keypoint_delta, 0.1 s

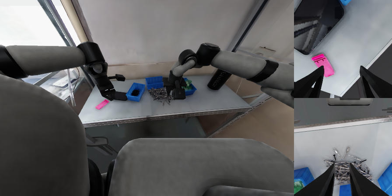R 126 310 322, 1 100 1, -100 1 1, 23. L -217 337 341, 0 100 0, 58 0 -82, 59. Base. Camera 429, 0 72 69, 100 0 0

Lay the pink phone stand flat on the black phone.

R500500500495500500504500500 L500500500503500496497500504 B509496500
